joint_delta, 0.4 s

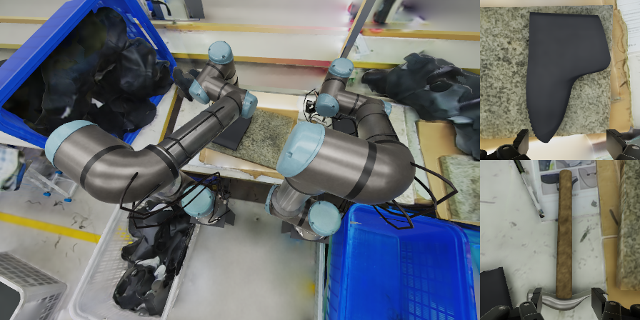R joints 75 -86 120 -124 -90 -5, 474 -224 107, 0 0 -100, 18 98 0, 60. L joints 65 -96 118 -120 -88 -11, 473 168 192, 14 -2 -99, 23 97 2, 88. Camera -93 -3 981, 33 12 -94, 14 -99 -8

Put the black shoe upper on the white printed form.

R500499499502500500500 L483679443456475534500
